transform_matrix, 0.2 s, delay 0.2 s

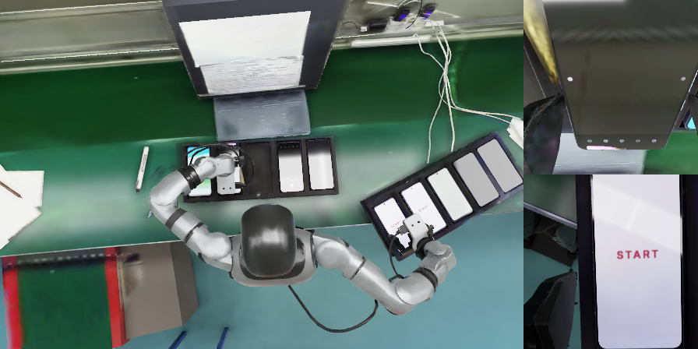R 26 -401 91, 43 20 -88, 42 -91 0, 79. L 276 117 48, 24 0 -97, 1 100 1, 76. Camera 40 26 1257, 15 -1 -99, -7 -100 0
right matrix: 0.796 0.422 0.434 0.026 0.372 -0.906 0.200 -0.401 0.478 0.002 -0.879 0.091; gripper: 0.079
left matrix: -0.972 0.009 0.236 0.276 0.010 1.000 0.004 0.117 -0.236 0.006 -0.972 0.048; gripper: 0.076

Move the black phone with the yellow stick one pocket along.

right matrix: 0.796 0.423 0.433 0.026 0.372 -0.906 0.201 -0.401 0.478 0.001 -0.879 0.091; gripper: 0.080
left matrix: -0.972 0.010 0.236 0.277 0.011 1.000 0.003 0.115 -0.236 0.005 -0.972 0.051; gripper: 0.062
